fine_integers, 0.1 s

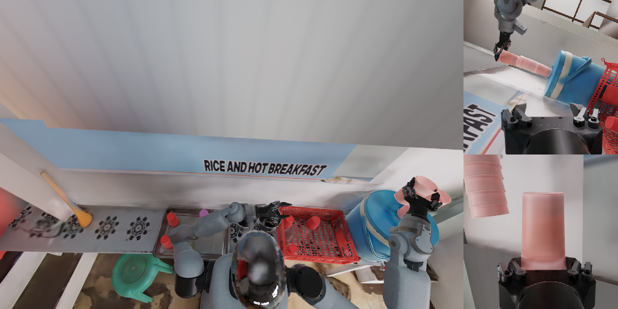R 327 -720 707, 80 -58 14, 58 81 7, 76. L 315 -247 411, 7 -100 4, -37 -6 -93, 80. Camera -77 78 1312, 65 0 -76, 3 -100 3
32697,-71977,70699,4985,13547,-4602,7565,31528,-24745,41102,4632,-19823,20907,8043

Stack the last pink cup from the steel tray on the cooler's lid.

32387,-76580,73587,4397,12973,-5736,3464,31521,-24735,41097,4639,-19822,20910,8016
